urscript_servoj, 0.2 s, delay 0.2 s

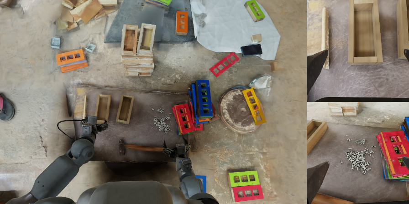R joints -115 72 29 123 12 -13 1, 302 -214 198, 81 13 -57, 17 -99 1, 101. L joints 72 -48 3 -110 -56 28 -37, 424 208 137, 66 -5 -75, -9 -100 -1, 100. Camera 126 -3 1387, 30 -8 -95, -2 -100 8
servoj([-2.0054, 1.2526, 0.4991, 2.1470, 0.2026, -0.2236, 0.0242]) # right
rq_move(0) # right
servoj([1.2502, -0.8329, 0.0463, -1.9206, -0.9727, 0.4857, -0.6488]) # left
rq_move(3) # left

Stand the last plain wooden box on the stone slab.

halt
